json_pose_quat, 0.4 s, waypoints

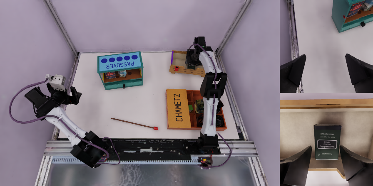R 581 -323 70, 52 -8 -85, -16 -99 0, 65. L 246 419 242, 89 -18 -43, -20 -98 1, 90. Camera -159 29 954, 49 3 -87, 1 -100 -2
{"right": {"position": [0.581, -0.323, 0.070], "rotation": [0.020, 0.959, -0.079, 0.272], "gripper": 0.065}, "left": {"position": [0.246, 0.419, 0.242], "rotation": [0.056, 0.841, -0.082, 0.533], "gripper": 0.090}}

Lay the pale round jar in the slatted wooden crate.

{"right": {"position": [0.570, -0.316, 0.117], "rotation": [0.025, 0.945, -0.076, 0.317]}}
